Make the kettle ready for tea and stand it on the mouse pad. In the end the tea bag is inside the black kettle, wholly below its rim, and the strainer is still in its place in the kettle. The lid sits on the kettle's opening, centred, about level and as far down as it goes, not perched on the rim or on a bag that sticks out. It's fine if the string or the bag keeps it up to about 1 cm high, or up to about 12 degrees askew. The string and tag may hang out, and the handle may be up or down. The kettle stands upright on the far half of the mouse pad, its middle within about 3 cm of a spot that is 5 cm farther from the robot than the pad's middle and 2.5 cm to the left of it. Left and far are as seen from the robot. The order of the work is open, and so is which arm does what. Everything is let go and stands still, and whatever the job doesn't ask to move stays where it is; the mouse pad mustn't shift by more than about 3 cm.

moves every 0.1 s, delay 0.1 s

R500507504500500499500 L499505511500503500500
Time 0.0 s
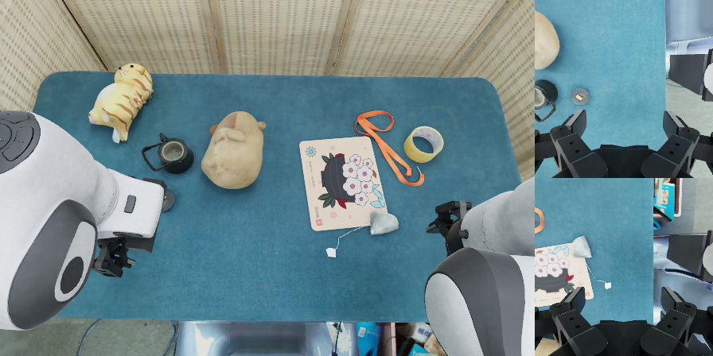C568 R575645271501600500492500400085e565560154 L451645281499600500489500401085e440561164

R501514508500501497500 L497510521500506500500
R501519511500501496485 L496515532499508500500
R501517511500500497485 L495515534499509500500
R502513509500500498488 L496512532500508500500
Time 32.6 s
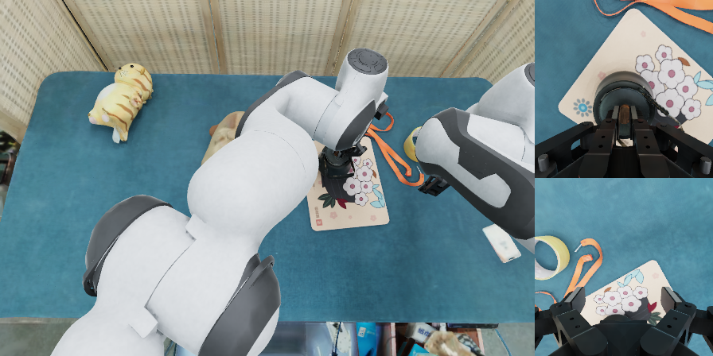C568 R596677323497600501456500410085e573559219 L553701349505600498569495427011e483596260

L500507498
L499506499
L498506500
L498506500
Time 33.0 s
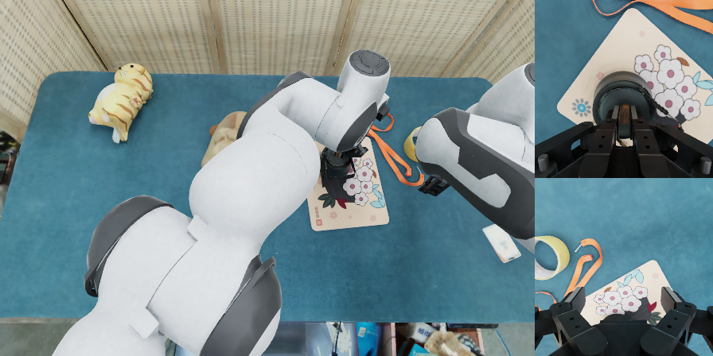C568 R596677323497600501456500410085e573559219 L553701348505600499569496427011e483596259

L498506500
L498506500
L498506500
L498506500
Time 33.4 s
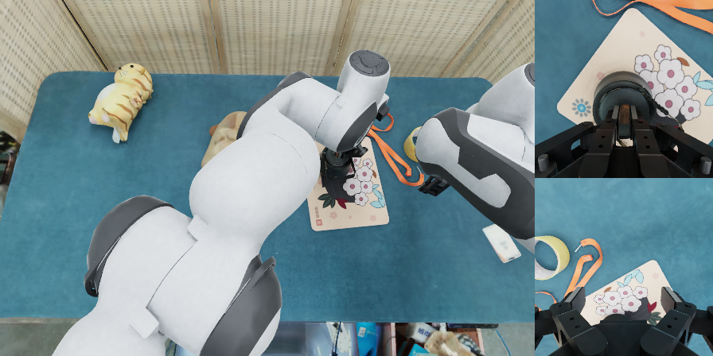C568 R596677323497600501456500410085e573559219 L553702348505600499569496427011e483596259

L498506500
L498506500
L498506500
L498505500
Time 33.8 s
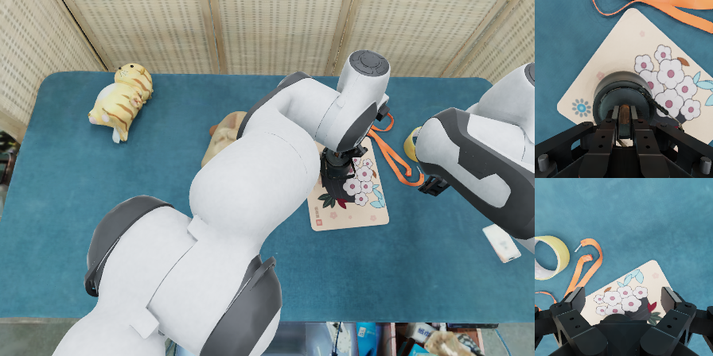C568 R596677323497600501456500410085e573559219 L553702348505600499569496427011e483596259

L498505500
L498505500
L498505500
L499504500
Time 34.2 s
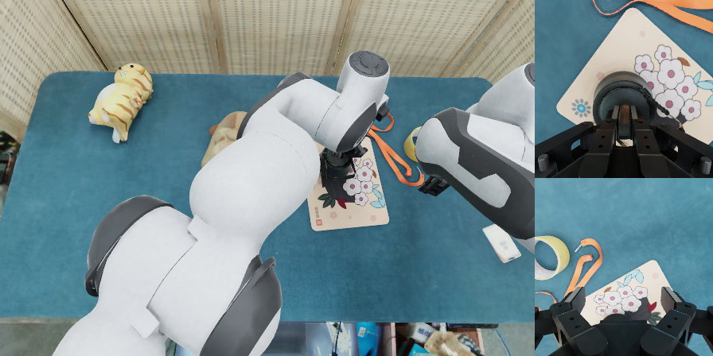C568 R596677323497600501456500410085e573559219 L553702348505600499569496427011e483596259

L499504500
L499504500
L499504500
L499504500500500500514
L499503499500500500513
L499502499500500500513
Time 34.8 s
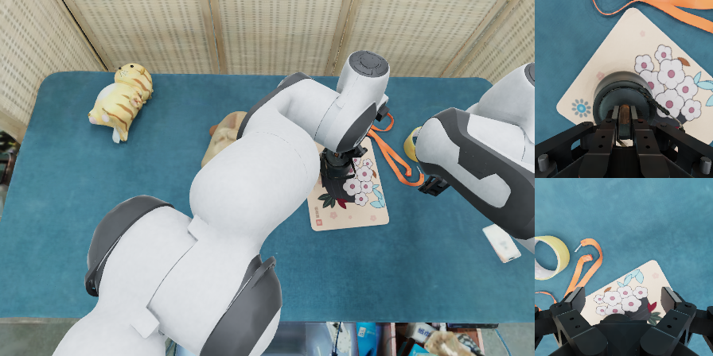C568 R596677323497600501456500410085e573559219 L553702348505600499569496427014e483596259

L498500500500500500506
L499488501
L501478500
L499464497500501500540
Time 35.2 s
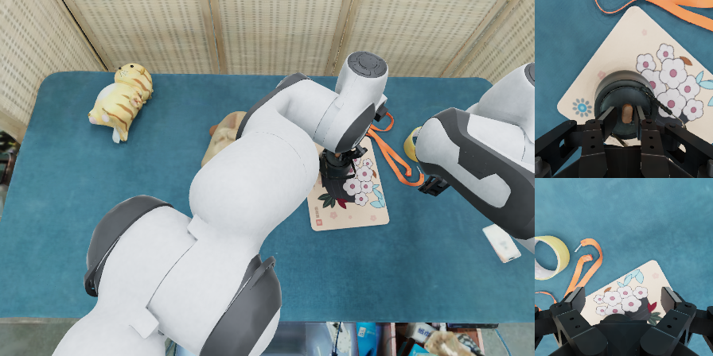C568 R596677323497600501456500410085e573559219 L553701348505600499569496428024e483595259

L496459494499500500540
L491457489499500500540
L487458486500500500540
L492475489500500500540
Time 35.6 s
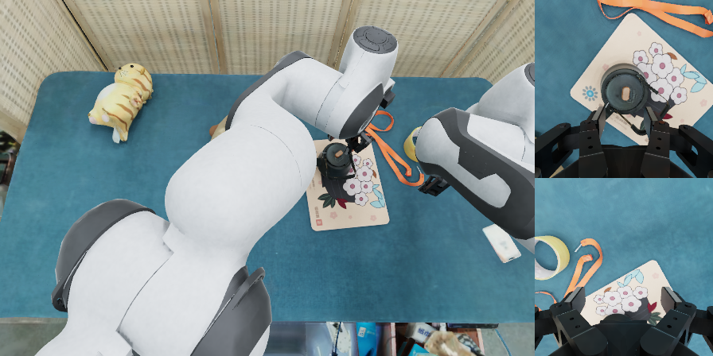C568 R596677323497600501456500410085e573559219 L550685346504600498569496428048e480588255

L498491494500500500533
L503503500500500499524
L503501501500500499515
L501495500500500499507
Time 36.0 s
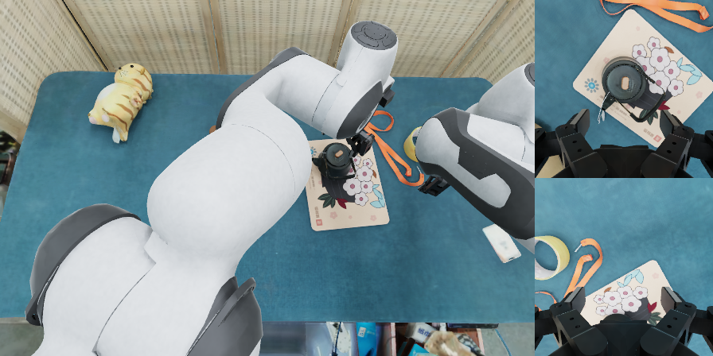C568 R596677323497600501456500410085e573559219 L549682345505600499569496428082e478584253

L501495499
L501498499
hold
hold
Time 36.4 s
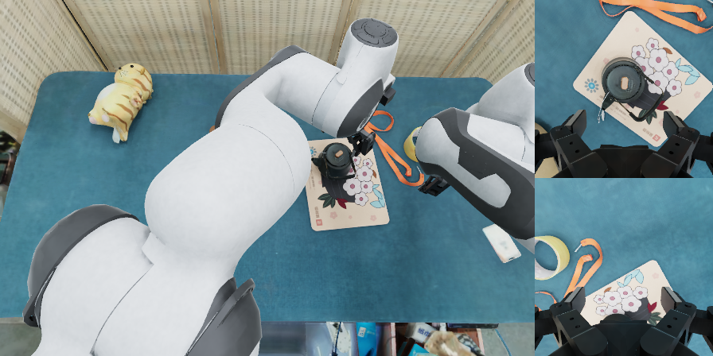C568 R596677323497600501456500410085e573559219 L549681344505600499569495428085e478583253

hold
hold
hold
hold
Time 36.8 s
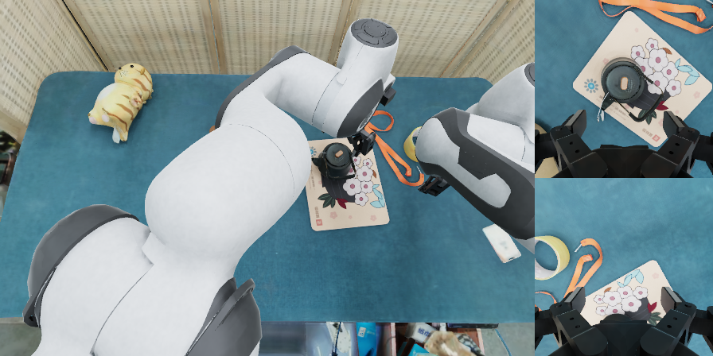C568 R596677323497600501456500410085e573559219 L549681344505600499569495428085e478583253

hold
hold
hold
hold
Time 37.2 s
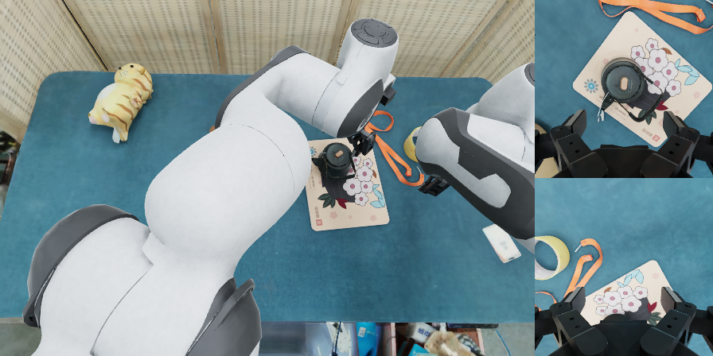C568 R596677323497600501456500410085e573559219 L549681344505600499569495428085e478583252

hold
hold
hold
hold
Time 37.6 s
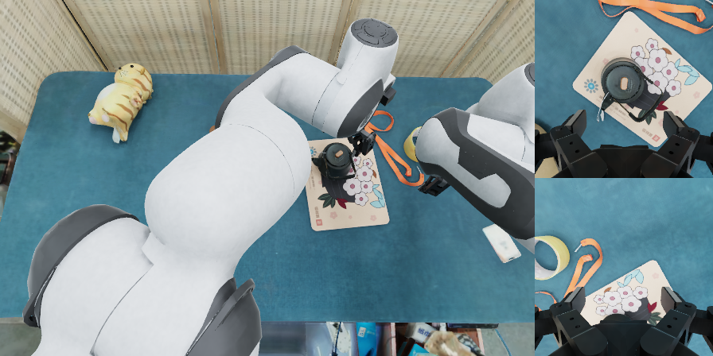C568 R596677323497600501456500410085e573559219 L549681344505600499569495428085e478583252

done
